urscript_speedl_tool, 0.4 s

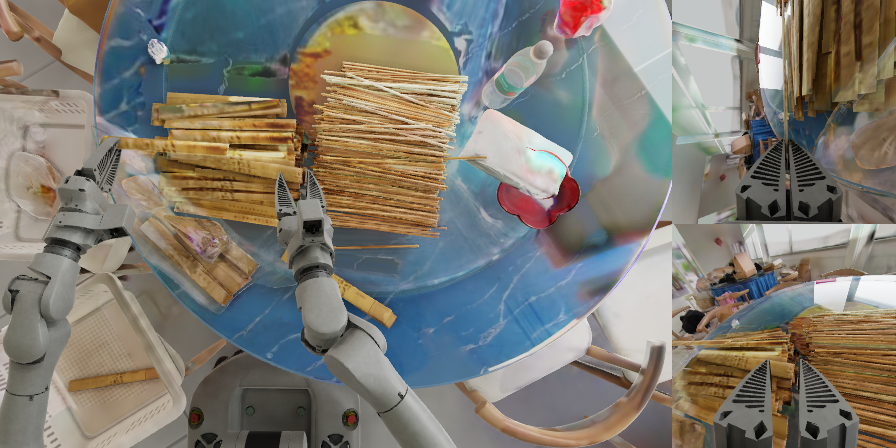R -75 876 148, -19 59 79, 98 18 10, 49. L -447 873 219, 10 45 89, -3 90 -44, 4. Camera 1007, 1 100 6, 100 -1 0

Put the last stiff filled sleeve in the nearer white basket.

speedl(in_tool([-0.013, -0.003, 0.038, -0.23, 0.03, 0.16]), a=5) # right
rq_move(147) # right
speedl(in_tool([-0.116, 0.055, -0.227, -0.16, -0.36, -0.21]), a=5) # left
rq_move(255) # left
